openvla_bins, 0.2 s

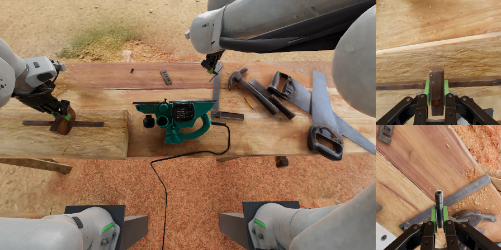R 96 -233 760, -2 38 92, 62 -72 31, 13. L -426 -33 623, -1 43 90, 99 12 -5, 25. Camera 694, 2 -40 -91

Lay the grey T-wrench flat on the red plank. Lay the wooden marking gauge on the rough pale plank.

102 125 146 128 128 127 0 128 130 132 128 128 128 1
